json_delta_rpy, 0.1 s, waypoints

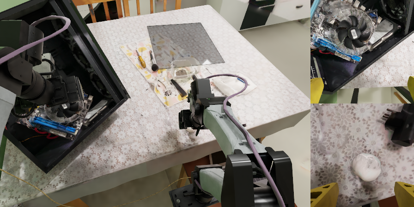R 227 -263 81, 39 -11 -91, -28 -96 0, 62. L 276 145 315, 49 -2 -87, 0 -100 2, 94. Camera -124 -5 719, 59 -18 -78, -30 -95 -1

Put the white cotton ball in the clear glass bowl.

{"right": {"position": {"x": 6.7, "y": -5.1, "z": -22.8}, "rotation": {"roll": -0.3, "pitch": -0.1, "yaw": 0.1}, "grip": 0.67}, "left": {"position": {"x": -0.1, "y": 0.1, "z": 0.1}}}
